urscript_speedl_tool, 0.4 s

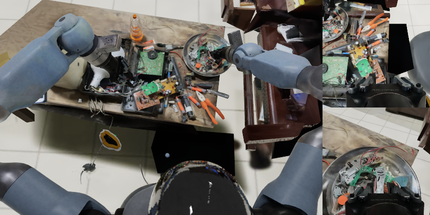R 240 1024 674, -23 78 58, 93 0 36, 30. L -101 834 419, 43 90 -3, -7 0 -100, 25. Camera 1061, 0 93 36, 100 0 0

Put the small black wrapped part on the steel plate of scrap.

speedl(in_tool([0.030, 0.001, -0.088, 0.00, 0.00, 0.01]), a=5) # right
rq_move(184) # right
speedl(in_tool([0.000, 0.000, 0.000, 0.00, 0.00, 0.00]), a=5) # left
rq_move(194) # left
